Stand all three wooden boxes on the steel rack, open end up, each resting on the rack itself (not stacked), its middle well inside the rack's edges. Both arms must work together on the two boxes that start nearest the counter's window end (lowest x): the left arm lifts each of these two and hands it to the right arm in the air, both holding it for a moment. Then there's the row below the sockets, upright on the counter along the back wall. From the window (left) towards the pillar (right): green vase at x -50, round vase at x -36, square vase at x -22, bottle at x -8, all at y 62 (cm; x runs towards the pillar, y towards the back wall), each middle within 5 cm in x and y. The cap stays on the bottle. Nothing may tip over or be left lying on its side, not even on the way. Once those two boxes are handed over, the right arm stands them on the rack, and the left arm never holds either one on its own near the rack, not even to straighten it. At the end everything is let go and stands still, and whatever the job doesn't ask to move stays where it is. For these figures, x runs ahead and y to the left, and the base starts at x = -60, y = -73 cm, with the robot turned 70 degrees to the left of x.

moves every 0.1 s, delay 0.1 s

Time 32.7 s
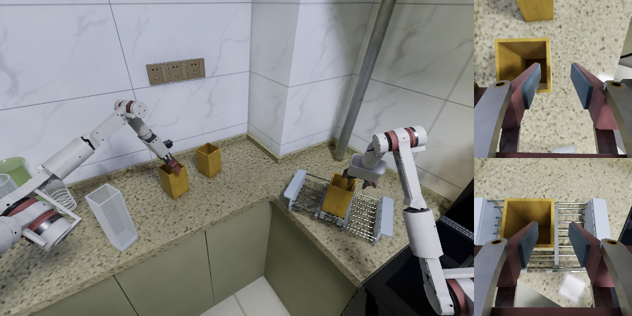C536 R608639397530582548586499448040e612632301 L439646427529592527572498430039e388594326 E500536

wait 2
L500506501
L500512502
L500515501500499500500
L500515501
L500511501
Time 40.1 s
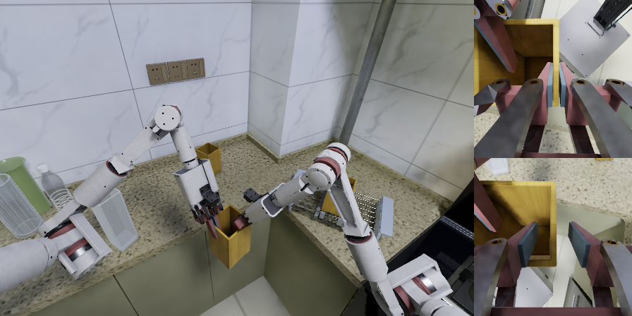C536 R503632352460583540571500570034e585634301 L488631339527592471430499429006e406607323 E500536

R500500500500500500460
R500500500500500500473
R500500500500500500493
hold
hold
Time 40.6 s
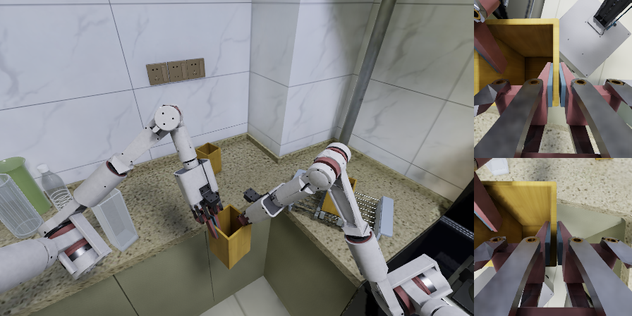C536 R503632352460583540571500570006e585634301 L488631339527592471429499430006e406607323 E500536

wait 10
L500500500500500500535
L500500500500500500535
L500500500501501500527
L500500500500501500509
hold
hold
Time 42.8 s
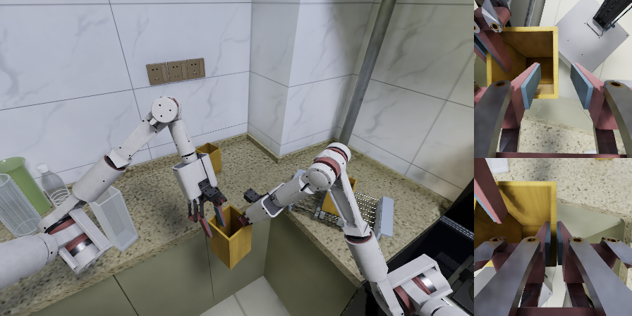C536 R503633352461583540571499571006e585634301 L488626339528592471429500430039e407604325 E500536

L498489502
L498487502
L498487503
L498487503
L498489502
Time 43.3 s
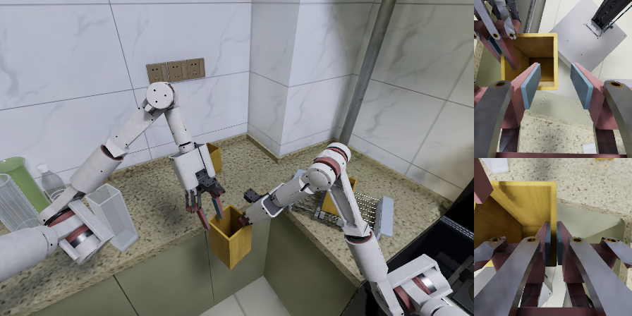C536 R503633352461583540571499571006e585634301 L487619341528592471429500430039e408600327 E500536

L499495501
Le504503499
Le504503499
hold
hold
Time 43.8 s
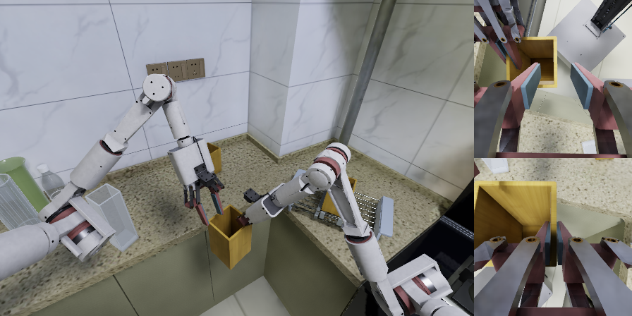C536 R503633352461583540571499571006e586634301 L486617341528592471428500430039e408598327 E500536

hold
R512499508500504500496e503500501
R546494528501513499496e514501501
R590489548501525499496e527501500
R630486553501535499496e539502498
R658483543501542499496e547501496
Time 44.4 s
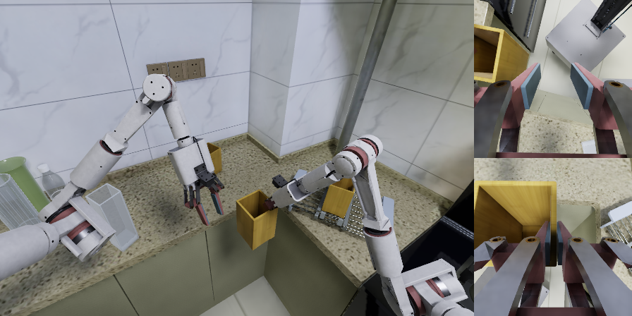C536 R539628369478582552591497542006e596634300 L486617341528592471428500430039e408598327 E500536

R671482523501545500496e550499494
R667482500500543501496e549498492
R647483483500539502496e544496492
R611487476500531502496e535496492
R565493481500519502496e522497494
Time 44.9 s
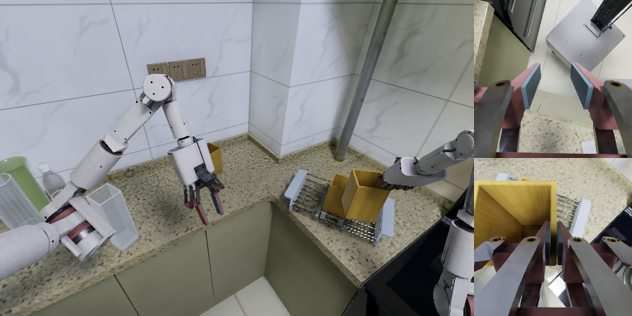C536 R621619368520583553594498467006e617633297 L487617341528592471428500430039e409598327 E500536

R523497493501507501496e508500497
R504500499
hold
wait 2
R507505513500503500496e501499500
R524518539500509500496e503499500
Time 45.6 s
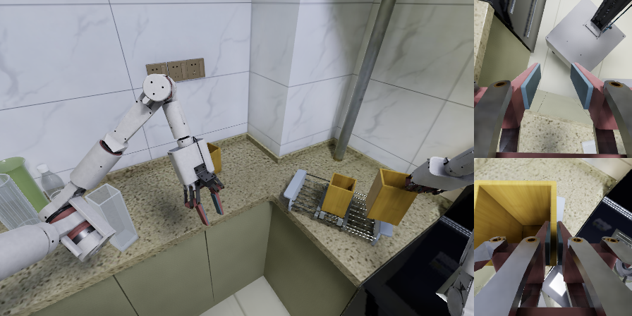C536 R630620372524582552591500458006e622633296 L486617341528592471428500430039e408598327 E500536

R537531553499512500496e505500499
R531529540499509500496e504500499
R513515516499504500496e502500499
R502504502
hold
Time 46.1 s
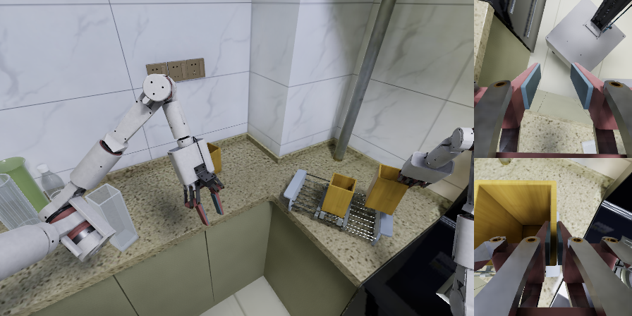C536 R639630385529583548586500448006e622633295 L486617341528592471428500430039e409598327 E500536

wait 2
R495503502
R490505505
R488507505
R489507505
R489507505500499500496
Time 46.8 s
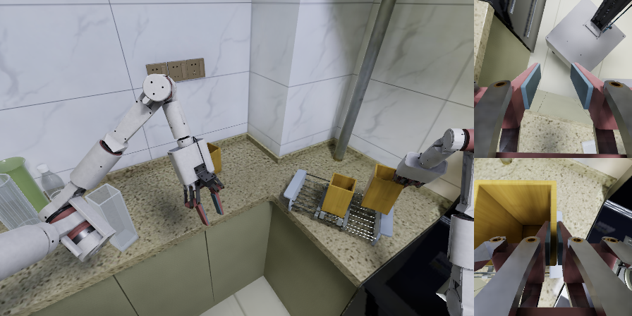C536 R636631387529583548585500448006e621634295 L486617341528592471428500430039e408598327 E500536

R489507505
R492506503
R497509501
R499513500
R500515500
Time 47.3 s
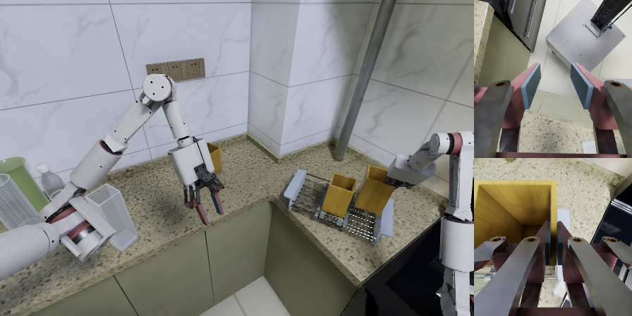C536 R633636388529582549586500449006e618636294 L486617341528592471428500430039e409598327 E500536

R500515500
R500514499
R500509499
R500510499
R500513500
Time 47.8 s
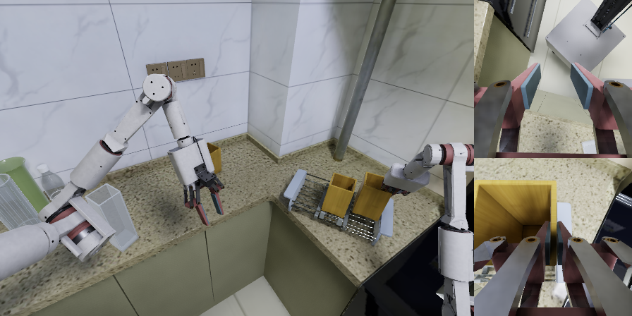C536 R633643389530582549586499449006e618639290 L486617341528592471428500430039e408598327 E500536

R499515499
R499515499
R500515500
R500509500
R500507499
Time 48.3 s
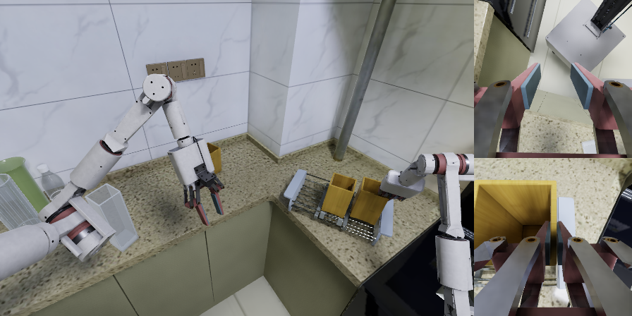C536 R633649388530583548586499449006e618642286 L486617341528592471428500430039e409598327 E500536

R500507500
R500507500
R500507499
R500504499500500500536
R500502500500500500536
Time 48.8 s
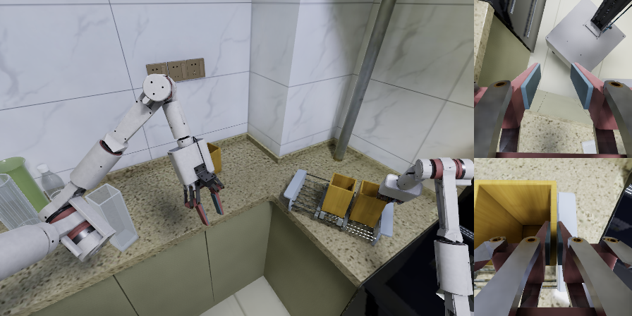C536 R633652388530582548586499449012e618643285 L486617341528592471428500430039e409598327 E500536

R500501500500500500528
R500500500499500500510
hold
hold
hold
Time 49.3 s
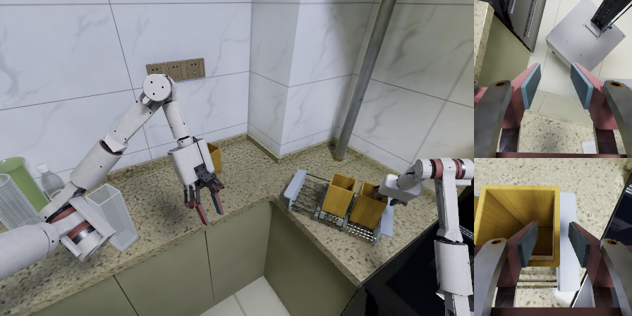C536 R633651388529583548586499449040e617642286 L486617341528592471428500430039e408598327 E500536

R499495499
R499489498
R499486498
R499486498
R498486498
R498486498
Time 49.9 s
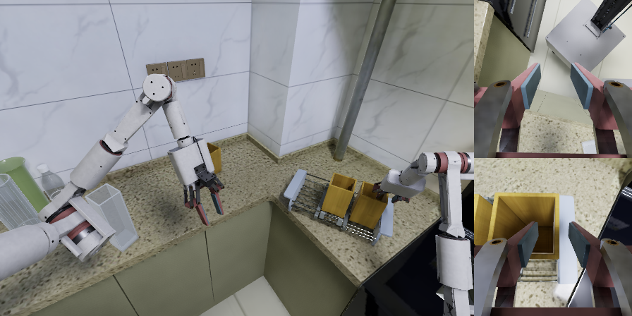C536 R632645387529583548586500448040e617640288 L486617341528592471428500430039e408598327 E500536

R499486498
R499487498
R499487499
R499486499
R499486498
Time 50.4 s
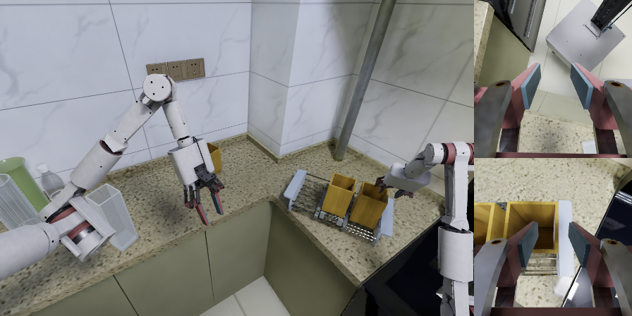C536 R631638386529583548586500448040e618638292 L486617341528592471428500430039e408598327 E500536

R499486498
R498486498
R498486498
R499486498
R499487498
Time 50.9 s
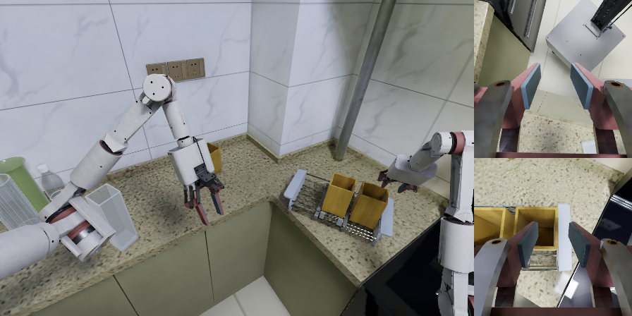C536 R629631385529583548586500449040e618635296 L486617341528592471428500430039e408598327 E500536

R500493499
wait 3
B502501494
B503501489
B504501483
B505501483
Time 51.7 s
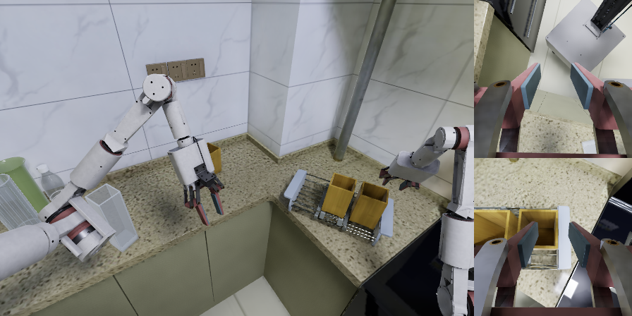C536 R631629383529583548585500448040e619633296 L488617341528592471428500431039e410598329 E500536

B505501480
B505500479
B505500479
B506500479
B506500479
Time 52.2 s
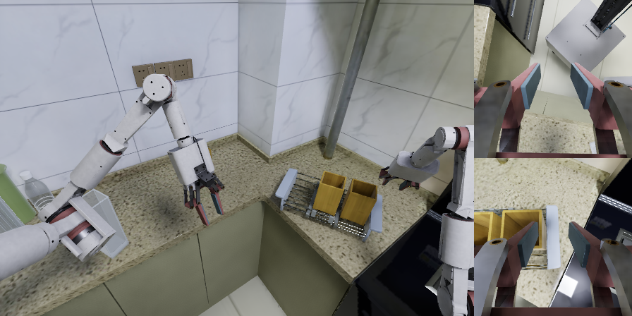C536 R631629383529583548585500448040e618633296 L488617341528592471428500431039e410598328 E500536

B506499479
B506499479
B506499479
B506499478
B506499479
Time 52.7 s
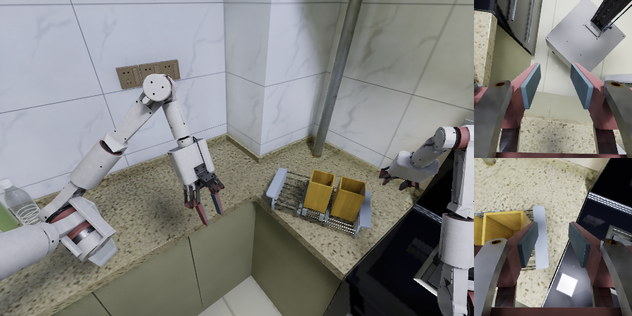C535 R630626389528583548586500449040e619631301 L487615345528592471429500430039e410596331 E500536

B506498479
B506498479
B506498479
B506499479
B505499478
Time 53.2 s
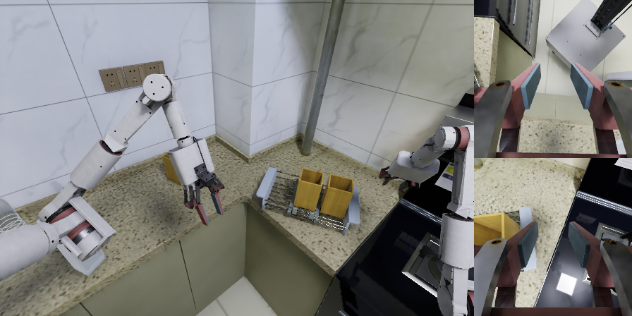C534 R629627389529583548585500448040e616631302 L486615347527592471427500431039e408596335 E500536

B505499478
B506499479
B506499479
B506499479
B506499479
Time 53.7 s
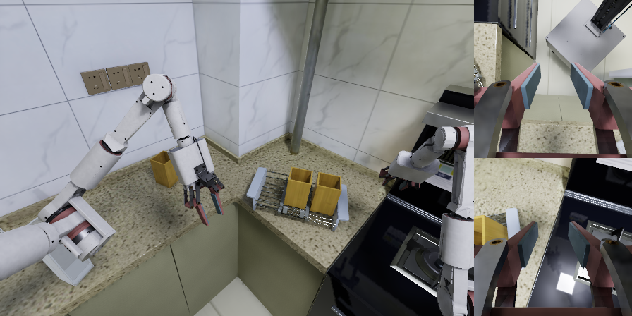C535 R632625385529583548585500448040e619630298 L489614343528592471428500431039e411595330 E500536

B506499479
B506498479
B506498479
B506499479
B506499479
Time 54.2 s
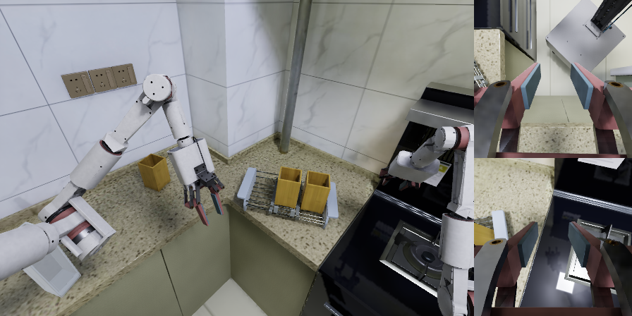C535 R631625389529583548586500449040e619629301 L488613345528592471428500430039e410594332 E500536

B506499479
B506499479
B506499478
B506499478
B506499478
